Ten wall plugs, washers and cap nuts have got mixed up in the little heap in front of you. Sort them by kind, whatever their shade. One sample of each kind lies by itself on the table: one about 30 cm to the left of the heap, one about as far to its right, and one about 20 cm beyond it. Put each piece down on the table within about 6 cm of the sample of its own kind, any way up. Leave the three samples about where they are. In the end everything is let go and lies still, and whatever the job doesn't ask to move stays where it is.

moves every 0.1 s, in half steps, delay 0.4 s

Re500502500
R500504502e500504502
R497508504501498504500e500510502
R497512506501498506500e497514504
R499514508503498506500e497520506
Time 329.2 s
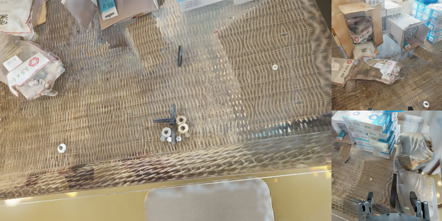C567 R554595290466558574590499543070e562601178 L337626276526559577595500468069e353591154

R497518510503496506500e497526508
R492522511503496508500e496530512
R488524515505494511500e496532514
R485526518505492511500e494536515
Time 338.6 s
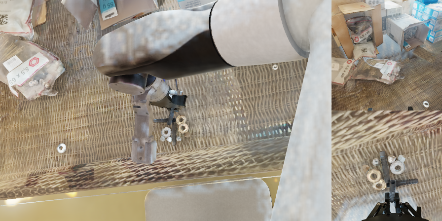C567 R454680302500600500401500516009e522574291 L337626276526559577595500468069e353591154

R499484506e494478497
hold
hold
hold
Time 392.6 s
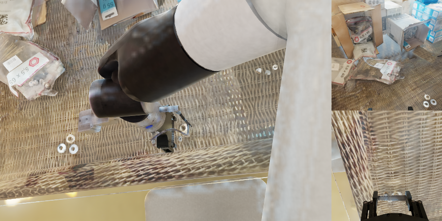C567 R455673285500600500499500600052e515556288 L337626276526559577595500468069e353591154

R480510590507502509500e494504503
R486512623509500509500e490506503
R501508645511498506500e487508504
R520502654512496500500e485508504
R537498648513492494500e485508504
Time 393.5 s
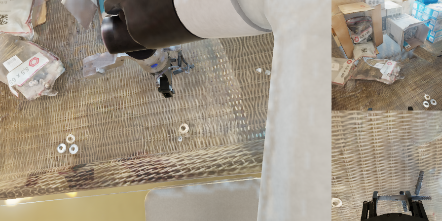C567 R454674321495599509495491599052e512558289 L337626276526559577595500468069e353591154

R501500504
hold
hold
hold
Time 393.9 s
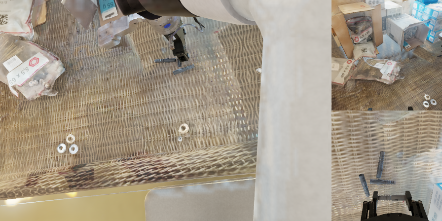C567 R462672338501599514490486599052e510559289 L337626276526559577595500468069e353591154

R500510500500500500490
R500520500
R500524500e517534510
R500522500e525538509
R497520496
R498516498
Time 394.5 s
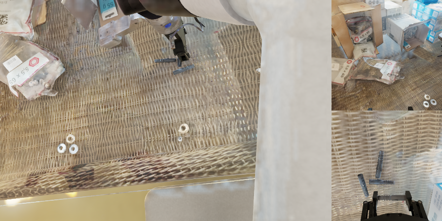C567 R462673338501599514490486599052e510560289 L337626276526559577595500468069e353591154

R500506502500502500514e512518504
R500502502502500500507e512514502
hold
hold
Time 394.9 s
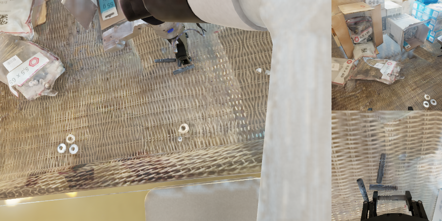C567 R462678338501599514489487599052e513565291 L337626276526559577595500468069e353591154

hold
hold
R500486502
R500474500
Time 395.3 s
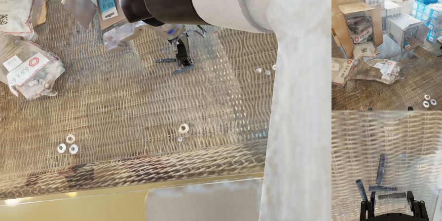C567 R462678338501599514489486598059e514567291 L337626276526559577595500468069e353591154

R500464502500500500463
R498460502500500500463e519492494
R497474504500500500475e518500498
R498492500500502502493
hold
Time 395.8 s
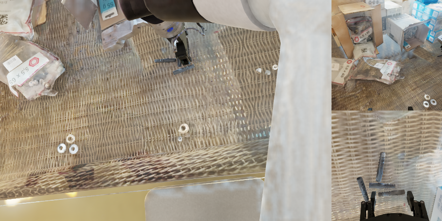C567 R462675338501599514489486598054e515566291 L337626276526559577595500468069e353591154

hold
hold
hold
R495502489500496500500e502498500
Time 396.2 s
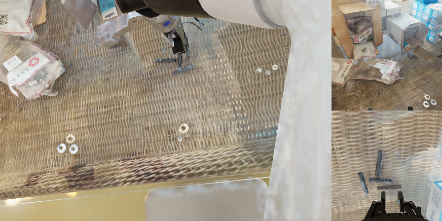C567 R462671338501599514490486598023e517565290 L337626276526559577595500468069e353591154

R483504459498482500500e500492498
R473504418494464497500e501482494
R469504383492450497500e499474492
R473506355490440497500e499470490
R485504343491438495500e499470490
R499500340489440494500e499470490
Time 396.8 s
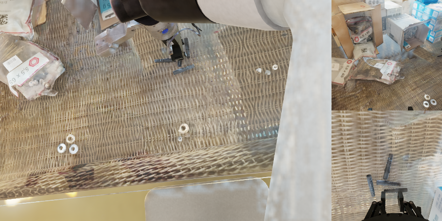C567 R460672332500599513481487597023e517564290 L337626276526559577595500468069e353591154

R509498354488444496500e499472490
R518496383490456497500e501476490
R516496427494474497500e501486494
R508498473498490498500e500494498
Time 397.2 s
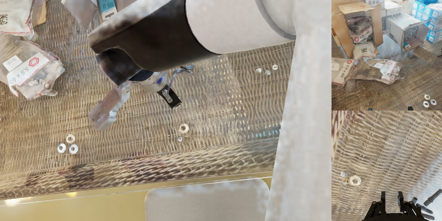C567 R455673302499600506442494581023e517558288 L337626276526559577595500468069e353591154

R503500496
hold
hold
hold
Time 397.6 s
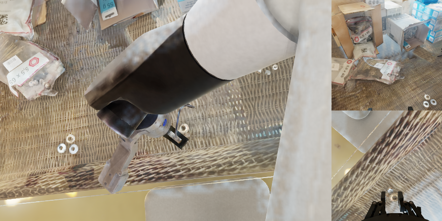C567 R457673282500600500423500564023e517555287 L337626276526559577595500468069e353591154

R500512500
R500522502
R502524500
R502522500e507528509
R500522500e509530509
R499518496
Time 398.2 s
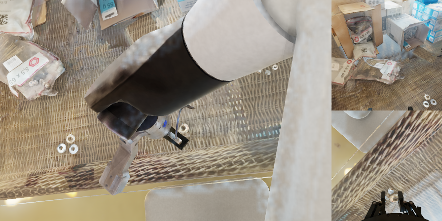C567 R457674282500600500422500563023e517556287 L337626276526559577595500468069e353591154

R500512498
R500510500
R500508500500500500495
R500504500500500500495e508510503
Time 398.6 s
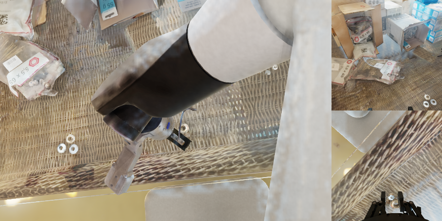C567 R457678282500600500422500563023e517560289 L337626276526559577595500468069e353591154

R502502500500500500491e508508501
R500502498498502502491
R500500498500500500492
R500500500500500500494
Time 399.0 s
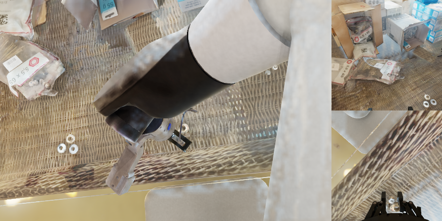C567 R457680282500600500422500563021e517562289 L337626276526559577595500468069e353591154

R500500500500500500495
R500500500500500500495
R500500500500500500495
R500492500500500500506
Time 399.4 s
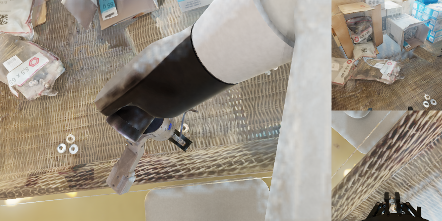C567 R457680282500600500422500563011e517563290 L337626276526559577595500468069e353591154

R500486500
R500466500
R500452500
R497466504
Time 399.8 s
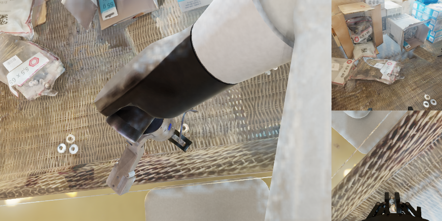C567 R457680282500600500422500563011e517562289 L337626276526559577595500468069e353591154

R498488502
Re508506501
Re508506501
hold
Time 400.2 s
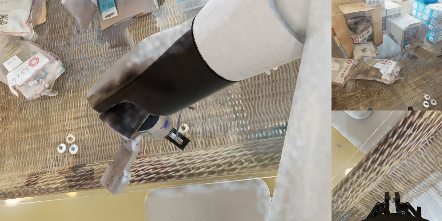C567 R457673282500600500422500563011e519559288 L337626276526559577595500468069e353591154

hold
hold
hold
hold
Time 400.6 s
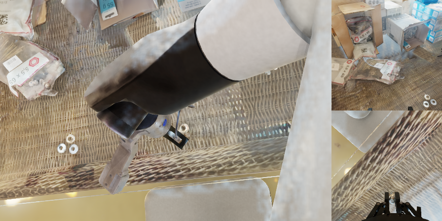C567 R457672282500600500422500563011e520559288 L337626276526559577595500468069e353591154

R506500517500502502500e510502497
R521502557499510504500e535504495
R552504610501520504500e562508486
R591504645501524504500e584510477
R637506656502526502500e595512466
R672508644502528498500e596516458
R685510610501526496500e586518457
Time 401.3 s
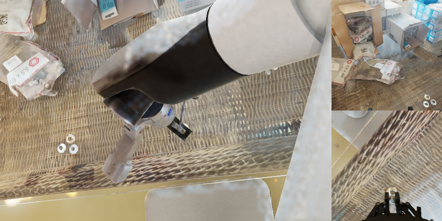C567 R460673290498600500425499566011e525559287 L337626276526559577595500468069e353591154

R666510573499520496500e568514461
R612506537499514496500e542510473
R548502515500506498500e518504488
R510500503
